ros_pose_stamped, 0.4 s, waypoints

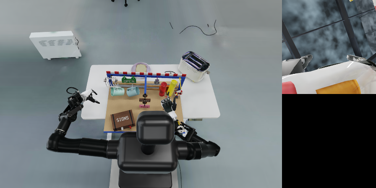R 390 -174 336, 50 -21 84, 83 40 -39, 69, tips -46 103 190, -50 195 197, -51 123 149, -71 125 142, -93 128 136. L 382 373 270, 4 -73 -68, 85 38 -37, 91, tips -1 110 174, -4 222 177, 17 140 131, 32 150 122, 53 158 115. Camera -172 33 1299, 51 1 -86, 3 -100 0
right_pose: {position: {x: 0.3898, y: -0.1745, z: 0.3362}, orientation: {x: -0.056, y: 0.277, z: -0.544, w: 0.790}}
right_gripper: {position: 0.0691}
right_thumb: {thumb_x: -0.0461, thumb_y: 0.1032, thumb_z: 0.1896}
right_index: {index_x: -0.0497, index_y: 0.1948, index_z: 0.1967}
right_middle: {middle_x: -0.0511, middle_y: 0.1231, middle_z: 0.1486}
right_ring: {ring_x: -0.0714, ring_y: 0.1245, ring_z: 0.1419}
right_little: {little_x: -0.0927, little_y: 0.1281, little_z: 0.1358}
left_pose: {position: {x: 0.3815, y: 0.3726, z: 0.2698}, orientation: {x: 0.439, y: 0.805, z: -0.340, w: 0.207}}
left_gripper: {position: 0.0913}
left_thumb: {thumb_x: -0.0015, thumb_y: 0.1097, thumb_z: 0.1744}
left_index: {index_x: -0.0043, index_y: 0.2222, index_z: 0.1768}
left_middle: {middle_x: 0.0166, middle_y: 0.1401, middle_z: 0.1312}
left_ring: {ring_x: 0.0319, ring_y: 0.1495, ring_z: 0.1216}
left_little: {little_x: 0.0525, little_y: 0.1584, little_z: 0.1151}

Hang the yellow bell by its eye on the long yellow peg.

right_pose: {position: {x: 0.3585, y: -0.1999, z: 0.3357}, orientation: {x: -0.152, y: 0.093, z: -0.621, w: 0.763}}
right_gripper: {position: 0.0767}
right_thumb: {thumb_x: -0.0460, thumb_y: 0.1041, thumb_z: 0.1896}
right_index: {index_x: -0.0497, index_y: 0.1947, index_z: 0.1967}
left_pose: {position: {x: 0.3815, y: 0.3726, z: 0.2696}, orientation: {x: 0.440, y: 0.805, z: -0.339, w: 0.207}}
left_gripper: {position: 0.0930}
left_thumb: {thumb_x: -0.0014, thumb_y: 0.1105, thumb_z: 0.1744}
left_index: {index_x: -0.0039, index_y: 0.2214, index_z: 0.1772}
